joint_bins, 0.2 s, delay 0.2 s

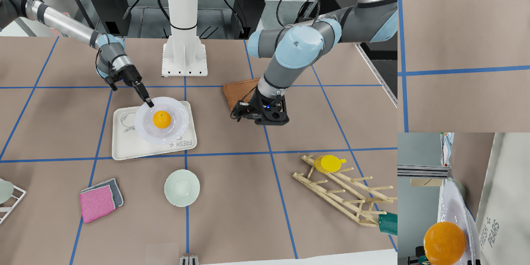R joints 9 -79 93 -7 50 121, 400 -156 123, 75 54 -39, -32 -21 -92, 5. L joints -49 -124 -102 -79 -121 -49, 526 234 189, 1 0 -100, -7 -100 0, 87. Camera 803 -1 704, -41 7 -91, 6 100 5

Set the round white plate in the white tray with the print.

123 127 126 125 118 135 0 128 128 128 128 128 128 255
